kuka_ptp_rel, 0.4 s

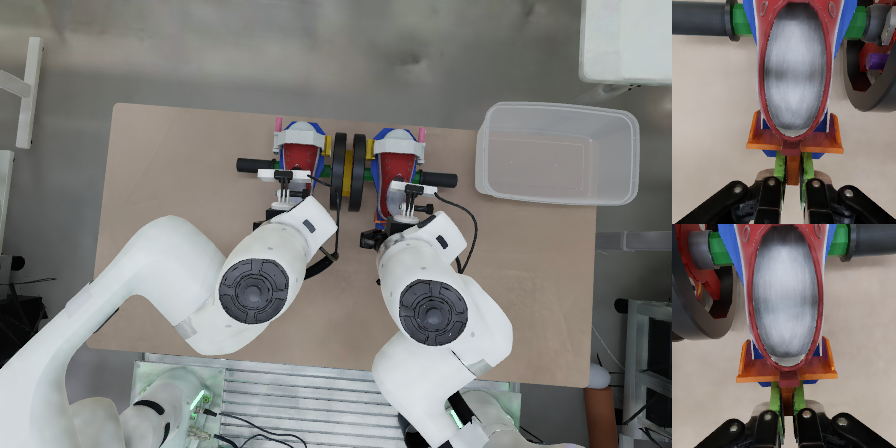R joints 51 -4 -15 -128 -16 135 49, 473 -98 141, 27 -1 -96, -1 -100 1, 10. L joints -74 -5 36 -125 18 131 -47, 475 94 145, 24 -1 -97, 1 -100 1, 9. Camera 448 11 819, 5 0 -100, 8 -100 0

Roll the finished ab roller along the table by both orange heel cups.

R: PTP_REL {A1 -0.09, A2 0.13, A3 -0.04, A4 0.18, A5 0.10, A6 -0.01, A7 -0.19}
R: GRIP(0.0)
L: PTP_REL {A1 0.10, A2 -0.13, A3 0.00, A4 -0.12, A5 0.28, A6 0.13, A7 -0.19}
L: GRIP(0.0)
